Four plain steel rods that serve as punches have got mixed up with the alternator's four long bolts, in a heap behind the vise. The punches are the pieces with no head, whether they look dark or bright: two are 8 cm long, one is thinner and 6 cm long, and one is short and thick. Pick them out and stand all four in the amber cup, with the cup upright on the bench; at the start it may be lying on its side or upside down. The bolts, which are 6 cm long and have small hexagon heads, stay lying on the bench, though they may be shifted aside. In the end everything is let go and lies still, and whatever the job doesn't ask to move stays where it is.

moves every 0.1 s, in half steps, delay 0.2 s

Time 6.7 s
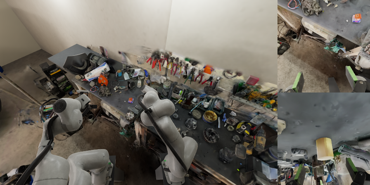C552 R569774433571571502496500600088e526660332 L399694364499586550600500503088e421653214

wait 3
R515516502502500499482
R530532504500500500482
R538542504500500500484
R534536503501500502494
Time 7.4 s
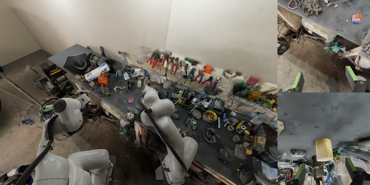C552 R570775433571570503497500600086e526660332 L399694364499586550600500503088e421653214

R523526502
R522524498
R518522499
R508512500
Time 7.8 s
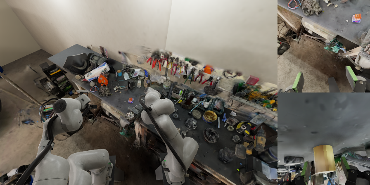C552 R578783434571571503496499600070e527664336 L399694364499586550600500503088e421653214

R504504499500500500490
R504502499500500500490
R504504499500500500460
R502502499500500500460
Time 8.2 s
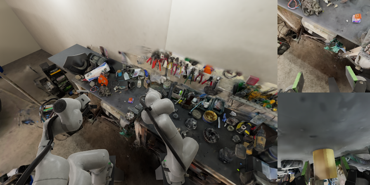C552 R580785434571570503496499600064e527666338 L399694364499586550600500503088e421653214

R500500500500500500460
R499498498500500500460
R499484498500500500460
R499468498500500500460
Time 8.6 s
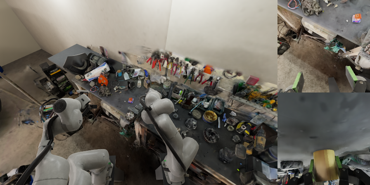C552 R580786434571570503496499600046e527666338 L399694364499586550600500503088e421653214

R499472498500500500460
R501488496
R501504498
hold
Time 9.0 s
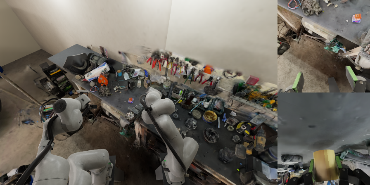C552 R580781434571571503496499600046e528664336 L399694364499586550600500503088e421653214

hold
hold
hold
hold
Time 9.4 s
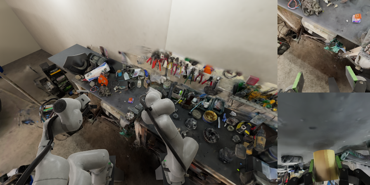C552 R580782434571570503496499600045e528663337 L399694364499586550600500503088e421653214

R491494498499506517490
R485490500498510532490
R482484503499512542490
R484490502501512539490
R473504499500512537490
R469504502502512537490
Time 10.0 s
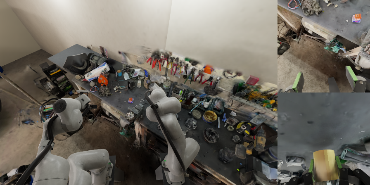C552 R578779434557582499503499600046e535658336 L399694364499586550600500503088e421653214

R468500505504512538490
R468500505504512538490
R468502503504512538490
R468504505506512538490
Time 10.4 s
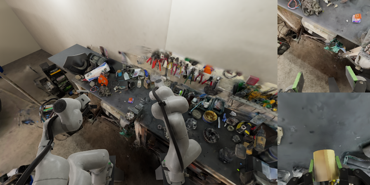C552 R572779434530595496514499599045e545653337 L399694364499586550600500503088e421653214

R468502505509512539490
R468502503509510539490
R468500505510510537490
R466500505510512537490
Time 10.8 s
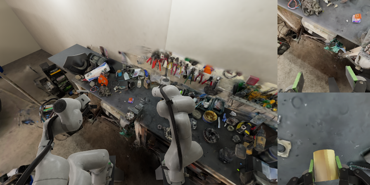C552 R565780435503600499523500597045e553650336 L399694364499586550600500503088e421653214

R466500505512512536490
R468500505513512538490
R472502506514512536490
R472502506514512536490
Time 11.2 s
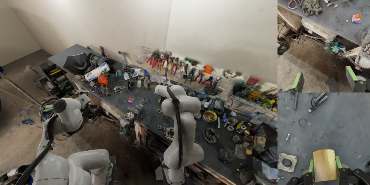C552 R559780436478597507532500595045e561648336 L399694364499586550600500503088e421653214

R477510506516514535490
R485516504517512533490
R495516504512508520490
R495514505508506514490
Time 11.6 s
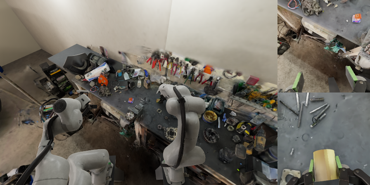C552 R554781436455587519541501591045e567648336 L399694364499586550600500503088e421653214

R491508507508506514490
R497514505511506518490
R501516502509506518490
R497506505507504510490
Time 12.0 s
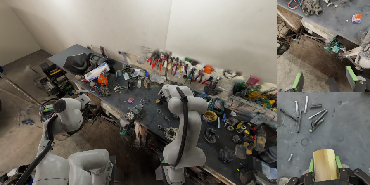C552 R552784437446580527545500589045e571649338 L399694364499586550600500503088e421653214

R497504505
R497508503
R499506502500500500539
R501506502500500500539
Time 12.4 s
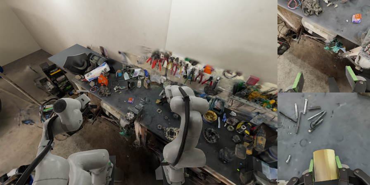C552 R552786437442576531547500588045e574651339 L399694364499586550600500503088e421653214

R502506501500500500539
R502502501500500500532
R503500503500500500523
R501500502500500500515
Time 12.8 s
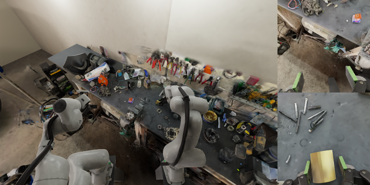C552 R552787437442576531547500588065e574651340 L399694364499586550600500503088e421653214

R501500502500500500506
hold
hold
hold
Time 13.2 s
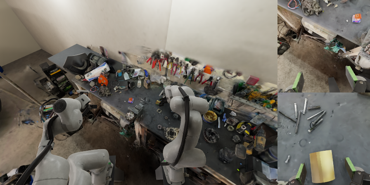C552 R552787437442576531547500588084e573651340 L399694364499586550600500503088e421653214

R500502500492500486500
R502502499486500473500
R496500499482500464500
R497498497482500466500
R509502495480500466500
R510500497483500467500
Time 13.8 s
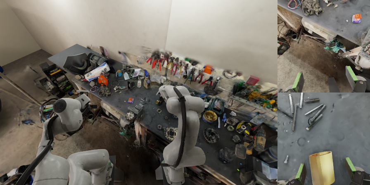C552 R552787437457588523547500588084e567650339 L399694364499586550600500503088e421653214

R504500499482500466500
R503504497482502466500
R504502501482502466500
R506500500482500466500
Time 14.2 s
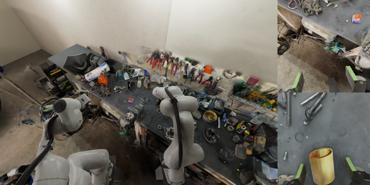C552 R553787436480597511547500588084e557651338 L399694364499586550600500503088e421653214

R506498500482500466500
R504498501482500466500
R504498501483502467500
R504498501482502466500
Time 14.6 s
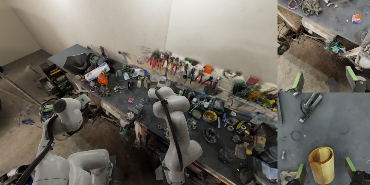C552 R553788436504600498546500589084e546655339 L399694364499586550600500503088e421653214

R505498503482500466500
R503498503482500466500
R503498503483500467500
R502496501483500467500
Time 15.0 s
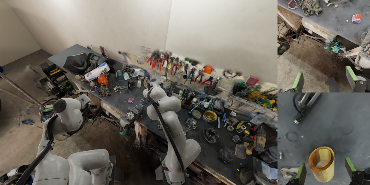C552 R554788436528595485547500588084e536664342 L399694364499586550600500503088e421653214

R501496502485500467500
R499496502485500467500
R501496504483500467500
R501494504483502467500
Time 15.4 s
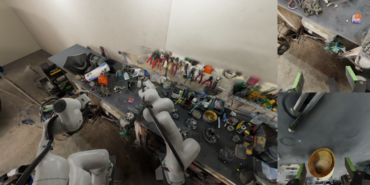C552 R555788435550583474546499589084e530677346 L399694364499586550600500503088e421653214

R499496504491500482500
R497498505
R501492502
R499494498
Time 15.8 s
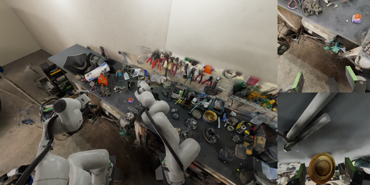C552 R555788436564570467546499589084e527691350 L399694364499586550600500503088e421653214

hold
hold
hold
hold
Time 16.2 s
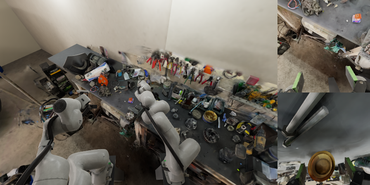C552 R555787435563570468546499589084e527690349 L399694364499586550600500503088e421653214

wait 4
R495500495500500500476
R491500490500500500476
R493500490500500500460
R499500496500500500460
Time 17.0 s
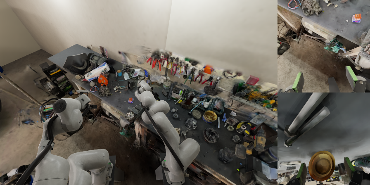C552 R554787435563571468546500589077e527690349 L399694364499586550600500503088e421653214

R502500501500500500460
R501500502500500500460
R499486502500500500460
R498470501500500500460
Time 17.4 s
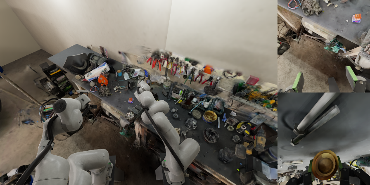C552 R554787434563571467546500589048e527688348 L399694364499586550600500503088e421653214

R500474500500500500460
R501490498
R504506499
R502504501
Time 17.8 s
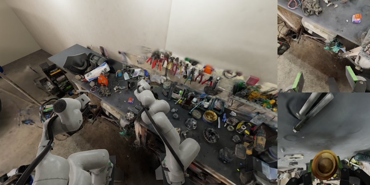C552 R553783434562571467546500589048e527686348 L399694364499586550600500503088e421653214

R501496502
hold
hold
hold
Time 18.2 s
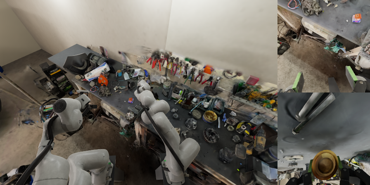C552 R554783434563571468546500589048e527686348 L399694364499586550600500503088e421653214

hold
R500494500508500514490
R499486502514500529490
R501478498519500538490
R501480496518500536490
R498500499518500534490
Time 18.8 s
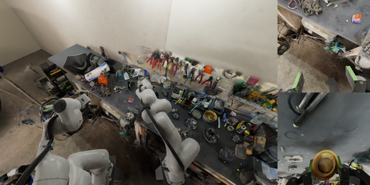C552 R554781435553580473546499589048e528677345 L399694364499586550600500503088e421653214

R498504501518500534490
R501502502518500534490
R500502500518500536490
R496504501518500536490
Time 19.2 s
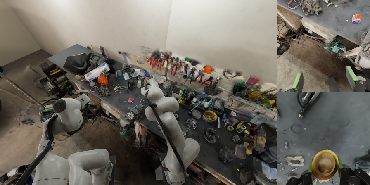C552 R554779435531594484547499588048e535662340 L399694364499586550600500503088e421653214

R499504502518500536490
R498502501518498536490
R497500503518498536490
R497500503518500536490
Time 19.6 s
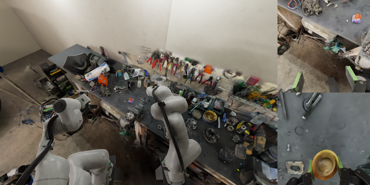C552 R553780436506600497547500588048e544653336 L399694364499586550600500503088e421653214

R497502505518500536490
R497502505520500536490
R497500505520500536490
R495504504520500536490
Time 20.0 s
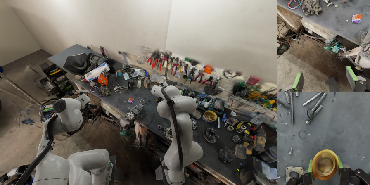C552 R553780436481598510547500588048e554648335 L399694364499586550600500503088e421653214

R497510505520500536490
R499514504517502531490
R497514505516502527490
R495512505513500523490
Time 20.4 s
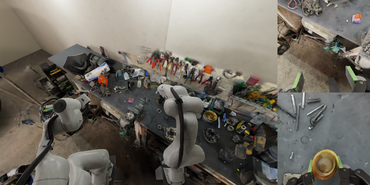C552 R553781436460589521547500588048e563647335 L399694364499586550600500503088e421653214

R497510505508500512490
R503510503
R495502505502500499526
R497500505502500499526
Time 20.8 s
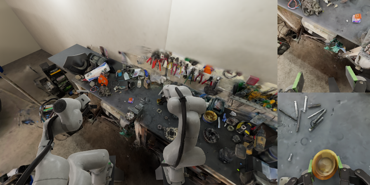C552 R553784436447580527547501588048e569649338 L399694364499586550600500503088e421653214

R503500503500502500526
R503500503500502500520
R503500503500500500512
hold
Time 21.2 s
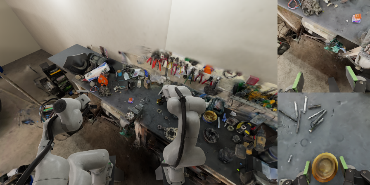C552 R552784437447580528547500588063e569649338 L399694364499586550600500503088e421653214

hold
hold
R505480496
R509458495
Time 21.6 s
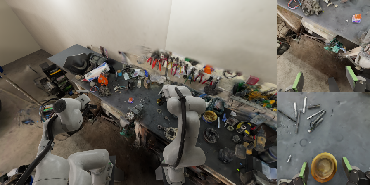C552 R552784437447580528547500588074e569649338 L399694364499586550600500503088e421653214

R510438491499494498460
R509438487496486495460
R490452494492476488460
R472460504493470483460
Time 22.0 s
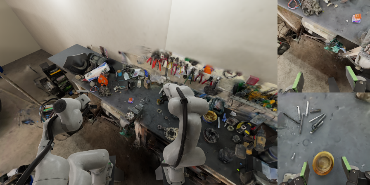C552 R554777437447580527545499589072e569646334 L399694364499586550600500503088e421653214

R454468513493468481468
R454474513493468483478
R457478516495466483487
R455480519497466482500
